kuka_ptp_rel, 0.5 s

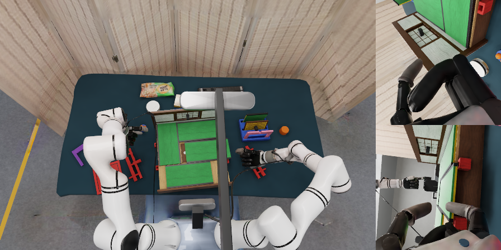R joints 41 -68 17 -69 -16 -38 62, 365 -222 96, 33 94 -4, 10 -8 -99, 21, tips 14 96 116, 4 118 150, -8 77 94, -25 82 77, -43 75 77. L joints -105 -62 46 -72 -9 -41 -70, 442 228 194, 53 -73 -44, 10 57 -82, 53, tips 23 89 127, 44 133 144, 34 76 79, 51 74 70, 61 80 51. Camera 15 45 1238, 40 -2 -92, -3 -100 1

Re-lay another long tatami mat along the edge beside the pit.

R: PTP_REL {A1 2.31, A2 -8.34, A3 -0.53, A4 13.98, A5 0.49, A6 -9.08, A7 -0.22}
R: GRIP(27.6)
L: GRIP(59.8)
